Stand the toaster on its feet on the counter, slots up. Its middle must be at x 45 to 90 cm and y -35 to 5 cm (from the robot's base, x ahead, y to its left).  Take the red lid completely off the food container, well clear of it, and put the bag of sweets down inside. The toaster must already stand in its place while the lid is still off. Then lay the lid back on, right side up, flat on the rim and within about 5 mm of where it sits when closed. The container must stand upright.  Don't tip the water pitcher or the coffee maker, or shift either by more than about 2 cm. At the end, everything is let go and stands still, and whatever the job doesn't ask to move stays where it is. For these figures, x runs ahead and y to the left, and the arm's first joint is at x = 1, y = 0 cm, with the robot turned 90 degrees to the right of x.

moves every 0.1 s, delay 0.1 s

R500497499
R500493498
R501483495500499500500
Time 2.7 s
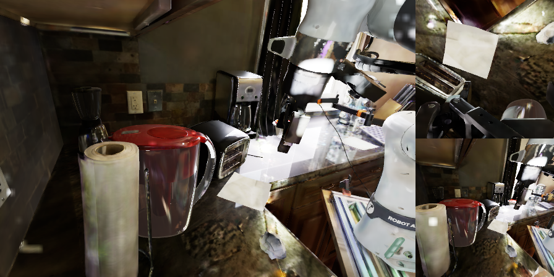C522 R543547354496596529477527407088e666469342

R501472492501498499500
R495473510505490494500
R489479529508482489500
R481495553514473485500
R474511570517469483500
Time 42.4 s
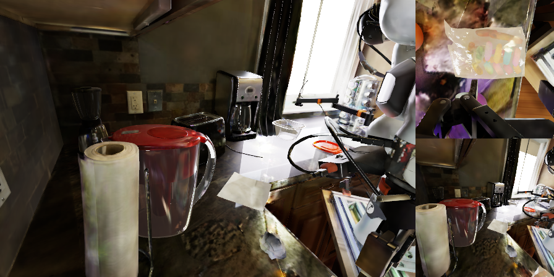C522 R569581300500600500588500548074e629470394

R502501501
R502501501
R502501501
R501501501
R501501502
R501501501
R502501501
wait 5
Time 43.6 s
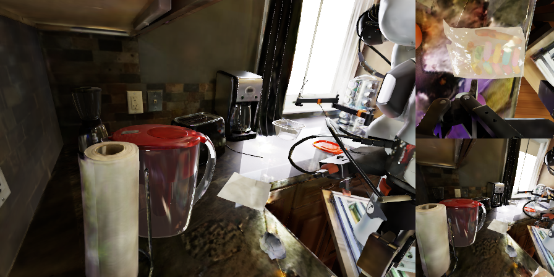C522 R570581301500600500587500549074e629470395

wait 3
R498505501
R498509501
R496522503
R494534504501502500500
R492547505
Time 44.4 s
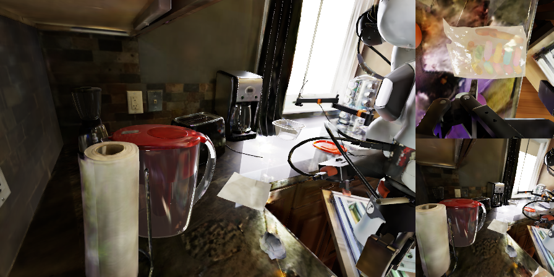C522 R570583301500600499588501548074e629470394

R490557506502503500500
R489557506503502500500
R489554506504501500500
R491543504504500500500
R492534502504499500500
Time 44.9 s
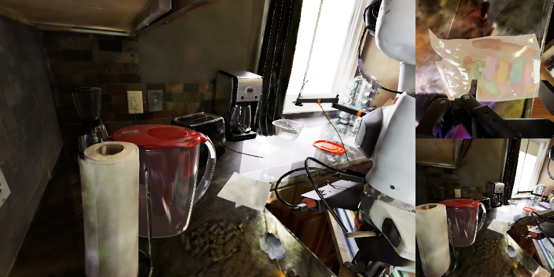C522 R568600302500600497590501544074e624466382

R493524501503498500500
R495517500
R495511500
R496506499
R496504499e494500493
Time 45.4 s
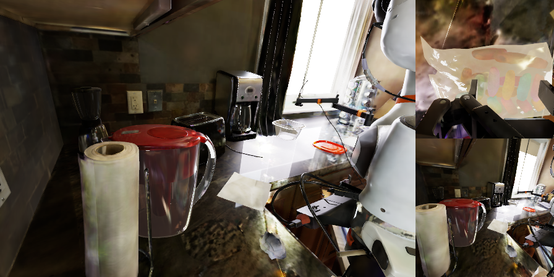C522 R567608303499600500590501544074e620464372

R496503499
R496502499
R495501499
R496500499
R497501500
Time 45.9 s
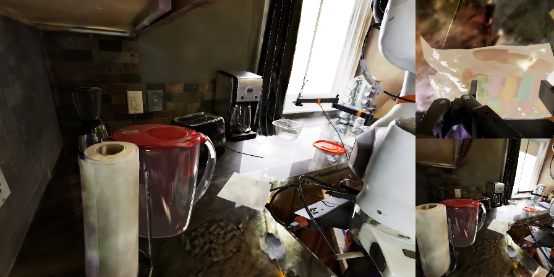C522 R567608303500600499589500545074e619464372

hold
hold
hold
hold
hold
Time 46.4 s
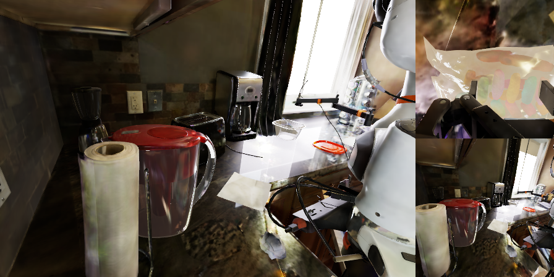C522 R566609303500600500589500546074e619464370

hold
R501499500500500500460
R501499500500500500460
R501499500500500500460
R503500501500500500460
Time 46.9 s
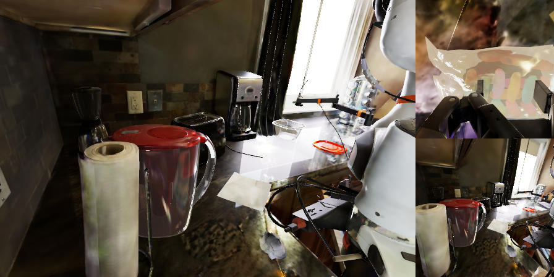C522 R566608302500600500589500546056e619464370

R504501502500500499460
R504501502500500499460
R504501502500500499460
R504501502500500499460
R504501502
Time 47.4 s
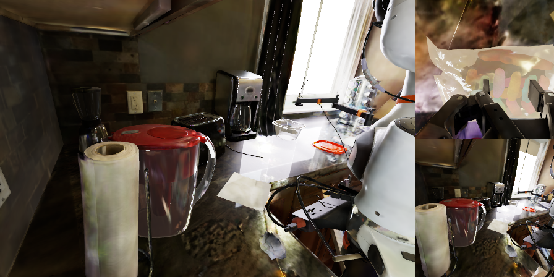C522 R566608302500600500589500546048e619464371

R504501502
R504501502
R504501502
R503501502
R503501502
R503501502
R502501502
R502501501
R502501501
R501501501
R501501501
R501497501
R501493501
R501481501
R500470500
R497455498
R493444497498501503490
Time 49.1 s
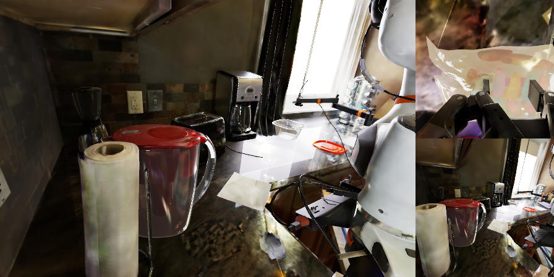C522 R569606304503600502588496546048e620465376

R490436497498502504490
R488433497498502505490
R483432511498508505490
R478433525499514505490e528526558
R474433546499521504490e538531561
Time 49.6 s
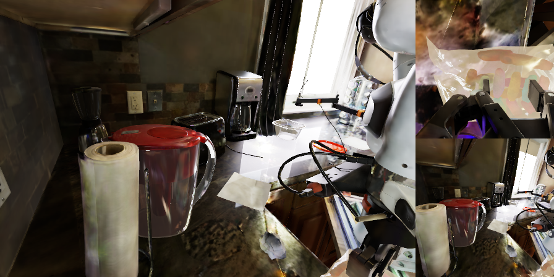C522 R570588305505600502589495546048e627470393

R472432561499525504490
R474432571499528504490
R476432576499529504490
R480433578500530504490
R483434578500530504490
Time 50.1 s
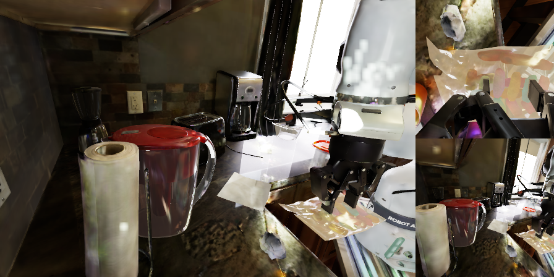C522 R565568327508600500598492520048e643481410

R487435579500530503490
R491436579501530503490e545525509
R495437580501531502490e541521504
R498437580501531502490
R501437581501531502490
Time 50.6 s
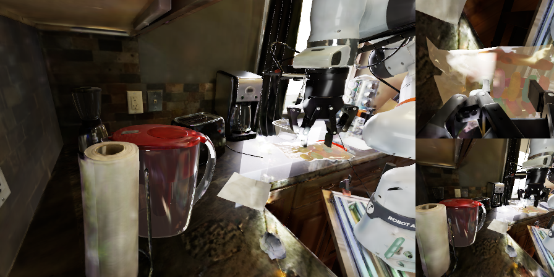C522 R565548356509600497599490488048e662491416

R503438582501531502490
R507439583502531501490
R511439584502532501490
R514440584502532501490
R517441585502532500490
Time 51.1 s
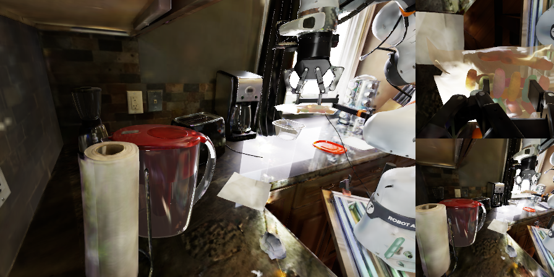C522 R570530384509599491590488457048e674496413

R520443586502532500490
R523445587502532500490e505487483
R526446587502532499490
R529447587502533499490
R533449586502533498490
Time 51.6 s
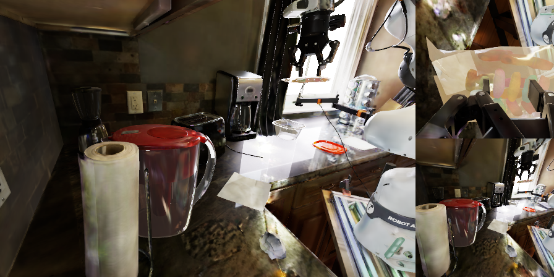C522 R582514412506599486571486431048e681496408

R536450586502533497490
R540452586502533497490
R543453586503534496490
R547456585503534496490
R550458584502534496490
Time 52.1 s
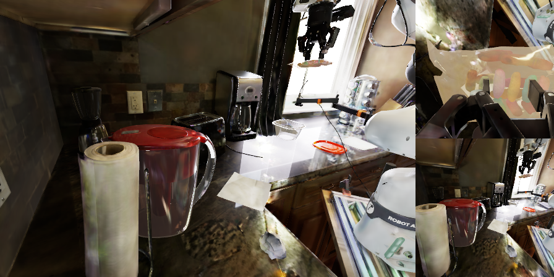C522 R597503440501598481545483412048e682494405

R554462583502533496490
R557466583502533496490
R560473583502532496490
R561478582502531496490
R560488581502531496490
